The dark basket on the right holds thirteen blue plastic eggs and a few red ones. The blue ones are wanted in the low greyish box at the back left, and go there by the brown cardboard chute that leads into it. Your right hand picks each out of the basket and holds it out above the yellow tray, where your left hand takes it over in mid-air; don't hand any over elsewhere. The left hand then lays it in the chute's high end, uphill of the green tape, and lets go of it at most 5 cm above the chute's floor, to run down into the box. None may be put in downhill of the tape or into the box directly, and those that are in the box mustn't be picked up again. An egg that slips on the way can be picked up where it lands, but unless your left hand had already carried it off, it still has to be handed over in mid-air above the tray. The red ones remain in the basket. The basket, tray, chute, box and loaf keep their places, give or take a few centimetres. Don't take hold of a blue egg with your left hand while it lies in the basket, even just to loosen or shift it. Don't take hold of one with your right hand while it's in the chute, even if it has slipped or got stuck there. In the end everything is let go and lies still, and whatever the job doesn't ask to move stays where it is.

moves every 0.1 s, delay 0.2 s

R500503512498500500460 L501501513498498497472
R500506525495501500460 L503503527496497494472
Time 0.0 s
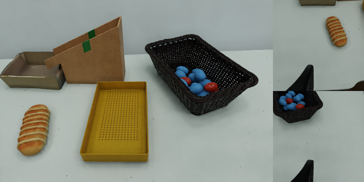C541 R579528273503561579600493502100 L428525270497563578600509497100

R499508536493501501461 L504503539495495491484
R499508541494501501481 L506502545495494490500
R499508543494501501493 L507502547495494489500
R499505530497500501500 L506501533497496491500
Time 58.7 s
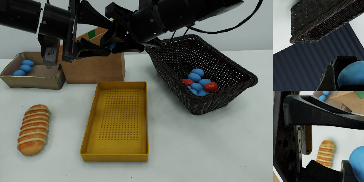C541 R482554349422555528562570534026 L484552353585548523503453588064

R501495502 L504504496498502499500
R501495502 L504503496
R501495502 L503501497
R501495502 L502499498
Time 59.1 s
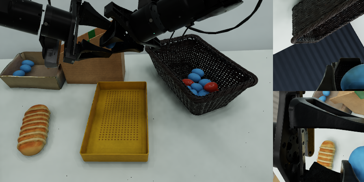C541 R481554349422555528562571534026 L485553353585548522503454589064

R500497501 L501499498
hold
hold
hold
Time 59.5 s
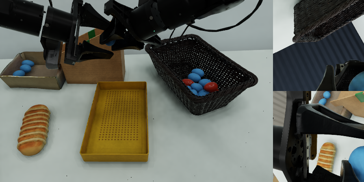C541 R481552350422555530562570535026 L485553352586547521504455589064

hold
L500500500500500500460
L500500500500500500460
L500500500500500500460
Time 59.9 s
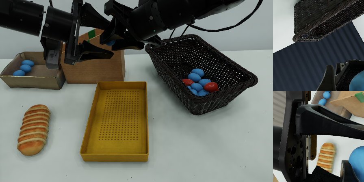C541 R482552350422555530562570535026 L485553352586547520504455589064

L500500500500500500464
L500500500500500500465
L500500500500500500465
hold
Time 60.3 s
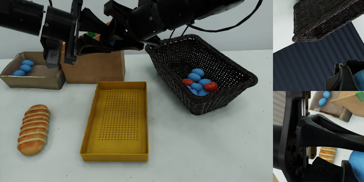C541 R481553349422555530562570535026 L485553352586547521504455589036

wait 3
R501499500500500500530
R502498500500500500530
R505496498500500500520 L498499500501501502490
R509494496 L495497501503502504490
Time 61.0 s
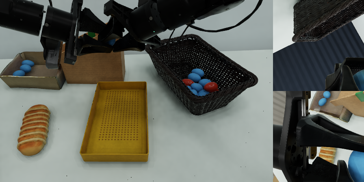C541 R481552349422555530562570535043 L485553352586547521504455589036

R519494495498502497500 L491494509507505509490
R528494495496504493500 L487490518511507514490
R536503501494507489500 L485489525513508517490
R541513508494509486500 L485491528513508518490
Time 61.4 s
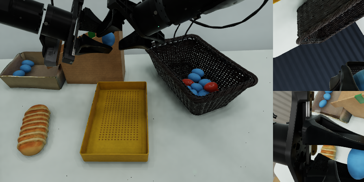C541 R483550349422554531562570534054 L485553352585550518508453588036

R533516509495508488500 L488496522510505514490
R533520511494509487500 L490499521509504514490
R535522513493510486500 L491500523510506515490
R529517513495508489500 L493499520509505512490
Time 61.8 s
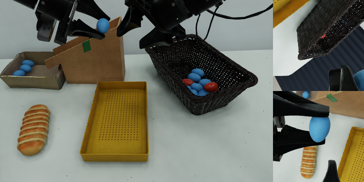C541 R495551350433566533574563525054 L481549361576562518527444578036

R531519517496509488500 L493499522509505513490
R533523519495510487500 L494499523510506514490
R528521515495509488500 L496499520508505512490
R531524516495509487500 L495500521509506512490
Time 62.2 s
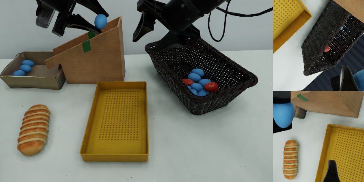C541 R504556353444576534583554516054 L478549368568571519541442570036

R533526518495510486500 L495501523510507514490
R527522515495509489500 L495501520509505512490
R530525514494509488500 L495502521510505513490
R532527515493510487500 L495503524511506514490
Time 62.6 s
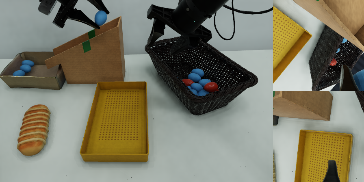C541 R512561358457583535590544506054 L477549374560577521553442562036

R527523513494508488500 L496502521509505511490
R530525514494509487500 L496505521510506512490
R532527515493510486500 L497507523511507514490
R528523512494508488500 L497506520510505512490
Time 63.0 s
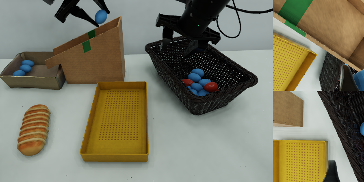C541 R522568363473590534595531495054 L476551381550583524566445551036

R530525512494509488500 L498508519510506512490
R529524512494508488500 L498509517510506511490
R528523513495509488500 L498509517510506511490
R521518508496506491500 L498505512508504508490
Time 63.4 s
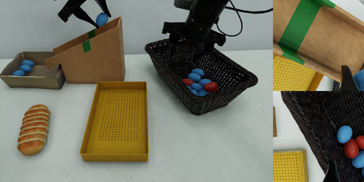C541 R529573367485594531597520486054 L475554386541587527575450543036

R519516506496506492500 L499504511507503505490
R516515506497505493500 L500503510506502503490
R516515506497505493500 L500503511506501503490
R516514504497505494500 L500502510506501502490
